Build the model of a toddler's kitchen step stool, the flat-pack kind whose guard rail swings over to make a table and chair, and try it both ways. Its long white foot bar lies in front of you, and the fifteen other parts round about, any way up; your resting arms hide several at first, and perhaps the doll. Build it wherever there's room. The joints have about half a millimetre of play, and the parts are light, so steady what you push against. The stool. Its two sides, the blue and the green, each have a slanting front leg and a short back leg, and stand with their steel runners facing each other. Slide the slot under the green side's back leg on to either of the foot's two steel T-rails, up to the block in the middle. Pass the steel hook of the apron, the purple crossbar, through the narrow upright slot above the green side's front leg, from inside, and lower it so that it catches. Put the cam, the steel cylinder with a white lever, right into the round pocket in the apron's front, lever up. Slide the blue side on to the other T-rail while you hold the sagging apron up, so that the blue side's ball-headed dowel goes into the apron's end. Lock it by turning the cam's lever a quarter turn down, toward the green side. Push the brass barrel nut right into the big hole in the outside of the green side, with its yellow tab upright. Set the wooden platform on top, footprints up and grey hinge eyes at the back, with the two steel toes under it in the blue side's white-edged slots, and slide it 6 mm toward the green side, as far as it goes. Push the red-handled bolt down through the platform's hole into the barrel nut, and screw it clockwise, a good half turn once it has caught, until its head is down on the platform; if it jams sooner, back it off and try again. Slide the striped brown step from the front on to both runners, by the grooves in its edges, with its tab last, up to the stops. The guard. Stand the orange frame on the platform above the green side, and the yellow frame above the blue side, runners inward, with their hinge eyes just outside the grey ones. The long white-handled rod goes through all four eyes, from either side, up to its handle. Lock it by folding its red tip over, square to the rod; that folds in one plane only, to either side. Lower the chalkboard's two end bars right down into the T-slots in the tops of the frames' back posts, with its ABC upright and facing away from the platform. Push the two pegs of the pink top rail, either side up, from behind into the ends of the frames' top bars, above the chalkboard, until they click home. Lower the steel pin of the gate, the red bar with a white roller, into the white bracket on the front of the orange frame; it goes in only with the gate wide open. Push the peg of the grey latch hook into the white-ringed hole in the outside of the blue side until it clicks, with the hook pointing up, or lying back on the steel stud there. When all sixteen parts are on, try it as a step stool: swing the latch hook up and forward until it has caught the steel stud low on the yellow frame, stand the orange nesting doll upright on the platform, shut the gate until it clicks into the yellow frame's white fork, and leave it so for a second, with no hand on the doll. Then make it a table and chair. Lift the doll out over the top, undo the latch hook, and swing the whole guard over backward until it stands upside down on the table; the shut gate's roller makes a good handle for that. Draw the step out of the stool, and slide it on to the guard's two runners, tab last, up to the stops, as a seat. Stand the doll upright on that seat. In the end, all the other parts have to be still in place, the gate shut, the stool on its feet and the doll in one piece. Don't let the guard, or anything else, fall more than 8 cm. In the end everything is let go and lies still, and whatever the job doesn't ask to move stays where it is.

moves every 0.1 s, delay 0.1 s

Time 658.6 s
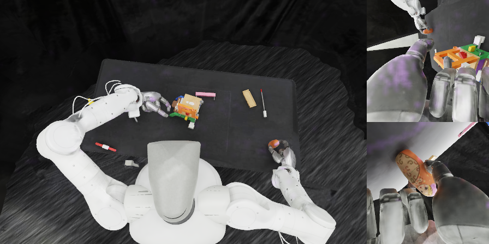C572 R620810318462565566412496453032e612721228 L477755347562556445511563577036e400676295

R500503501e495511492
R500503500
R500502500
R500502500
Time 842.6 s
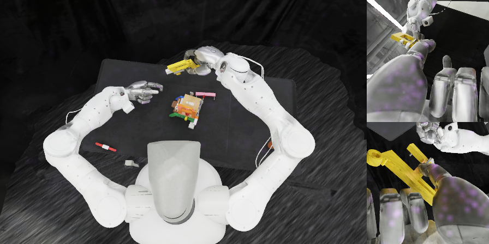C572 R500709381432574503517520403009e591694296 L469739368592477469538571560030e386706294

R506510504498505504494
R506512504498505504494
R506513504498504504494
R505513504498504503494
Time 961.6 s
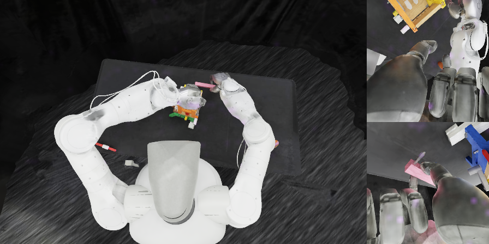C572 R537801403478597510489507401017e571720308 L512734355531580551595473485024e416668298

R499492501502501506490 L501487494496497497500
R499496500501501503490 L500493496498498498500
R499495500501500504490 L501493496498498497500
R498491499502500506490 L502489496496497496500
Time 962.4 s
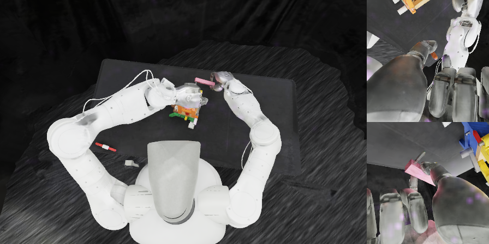C572 R536793404462591517485512402017e578719305 L513724350535582545593462497024e412665294

R498488497503501509490 L502487495494495495506
R499487497503501509490 L501487496493495495500
R499489497503501508490 L502488496494496495500
R499489496503501508490 L502490496494496495500
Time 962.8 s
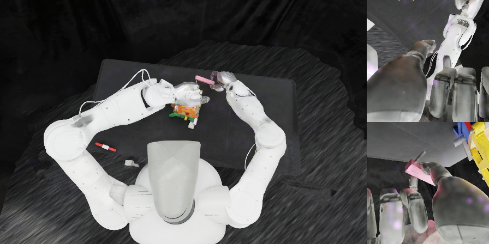C572 R535788403451584522482515403017e582719302 L513719348538584539590456507029e410665293

R498488495504501509490 L502490497493495495500
R499488495504501509490 L501490498493495495500
R499489495503501508490 L501491498494496496500
R500489494503501508490 L502492498493496496505
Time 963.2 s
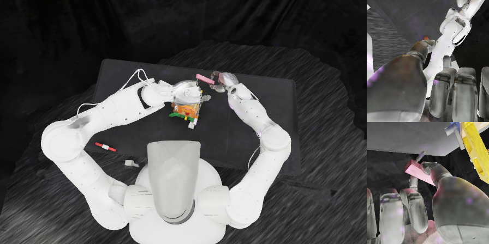C572 R535783401441576528478518404017e586720299 L514715347541585534586451518029e408666292

R500488493503501509490 L502493499493496496505
R500488492503501509490 L501494500493496496500
R499489492503501509490 L501494499493495496500
R500494495502501505490 L501496500496497497500
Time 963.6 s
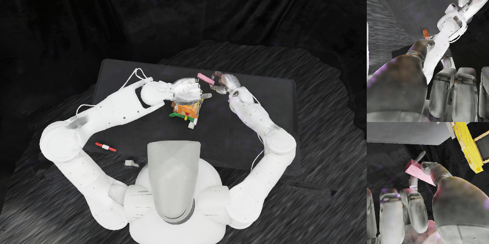C572 R534778398433566532474520405017e590720296 L515712346544586527581449528033e407667292

R500494495502500504490 L501498500496498498500
R499491493502500507490 L501497501494497497500
R500489491503501508490 L501497501493496496500
R500489491503501508490 L501497501493496496500
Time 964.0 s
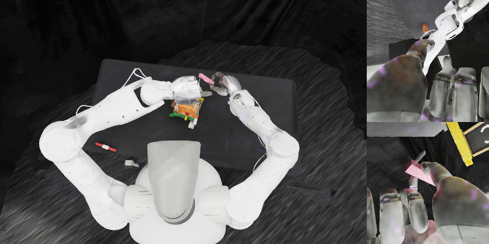C572 R534774396427559535471521406017e593721293 L515710347547586522578448536033e406667293

R500493493502501506490 L501498501495498497500
R500493493502501505490 L501499502495498498506
R500491491502501507490 L502500501494497497506
R500490490503501507490 L502500502494497497500
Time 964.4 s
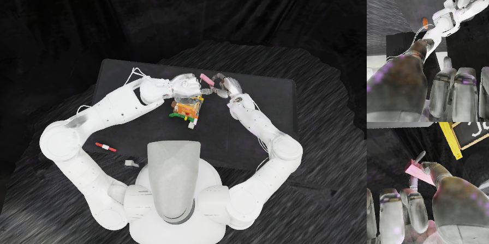C572 R534770392422549539467521408017e596722290 L516709347550585516573449545037e406669294

R500491490503501507490 L501500502493497497500
R500491491502500507490 L501500502494497497500
R500492490502500506490 L501501503494497497500
R500491489503501506490 L501502503494498498500
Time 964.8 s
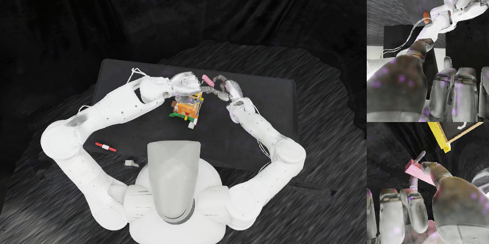C572 R534766388418539542464522409017e599723286 L516709348553584510569450552037e406670295

R501491489503501507490 L502503503494498498500
R501492489502501507490 L502503503494497497500
R500492489502501507490 L502503503494497497500
R500494492502500504490 L501501502496498498500
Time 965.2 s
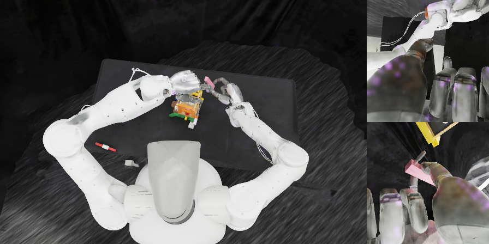C572 R534763384416530544461521411017e601724283 L517710349555583506566452558037e406672296

R500495492502500504490 L501502503496499498500
R500493490502501505490 L501504504495499498500
R501492488502501506490 L502505503494498498500
R501492488503501506490 L502504503494498498500
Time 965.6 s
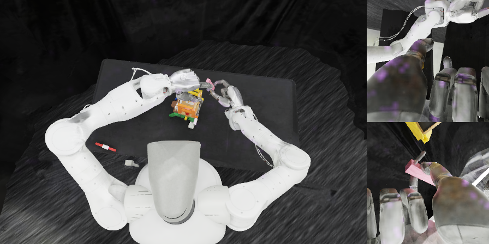C572 R534760380414523546458521412017e602725281 L517711351558582501563455563037e406673298

R500493488502500506490e504510488 L502505504494498498500
R500493489502500506490e504511487 L502505504495498498500
R501494489502501505490 L502505504495498498500
R501494488502501505490 L502506504494499497500
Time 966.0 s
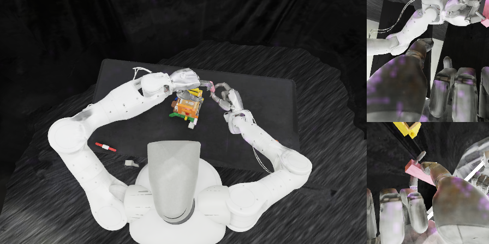C572 R534756375413513547456521413017e604727276 L518713352560580496560458569037e407675299

R501494487502500505490 L502507505494499497500
R501494487502500505490 L502507505494498498500
R501493487502501505490e504509486 L502507504495498498500
R501493487502501504490e503511484 L502507504495499498500
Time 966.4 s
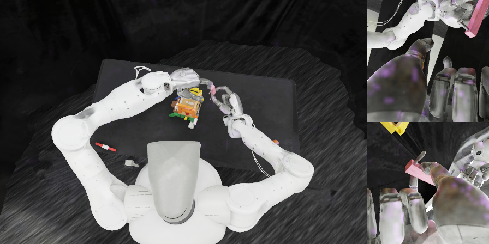C572 R534753370413505548453520414017e605728273 L519715355563577491557462573037e408678302

R501498493 L502504503497499499500
R501499496500500502490 L503506504496499498500
R500498494 L503510507494499497500
R500497493501500502490e501508490 L503512507493499497500
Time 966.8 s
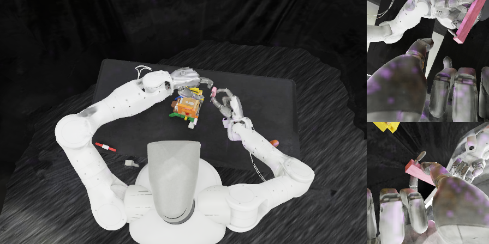C572 R534752367413501549452519414017e606731269 L520718357565575487554466577037e409681303

R501497494e500511489 L504512507493499497500
R500499494500500502490 L504511507493499497500
R500499496 L504511506494499498500
L504510505496499499500
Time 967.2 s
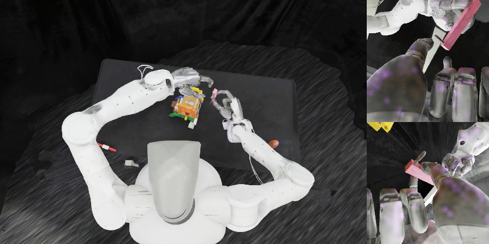C572 R534751364413499549451519415017e606734265 L521723360568570481551472581037e411685307

Re498509494 L504509504497499499500
Re497511493 L503508504497500498500
L503507504497500498500
L503507503
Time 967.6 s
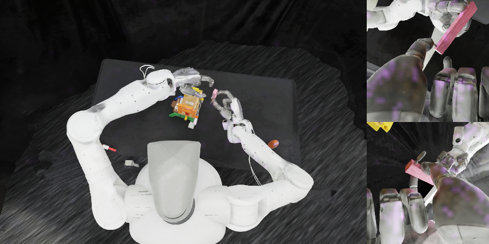C572 R534751364413498549451519415017e606736264 L523726362570568479550474583037e413688308

L503506503498500499500
Re497511492 L502506503497500499500
Re496513492 L502505502
L502504502498499499500
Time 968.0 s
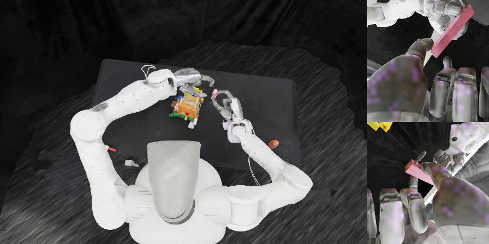C572 R534751364413498549451519415017e605737263 L523729363571567477550477584037e415690310

L502504502
L501503502
L501503501
Re496511493 L502503501499500500500
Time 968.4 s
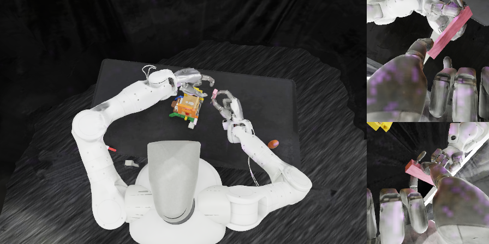C572 R534751364413498549451519415017e605738262 L524730364572566476549478584037e415691310

Re496511493 L502503501e500508502
L502503501499500499500e500509502
L500504502
L501503502499500500500
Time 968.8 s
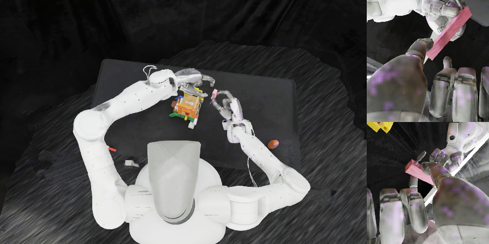C572 R534751364413498549451519415017e604740260 L525731365572565475548478585037e415693311

L502503502
Re496509495 L502504501499500499500
Re496509495 L501504501
L501503501499500500500
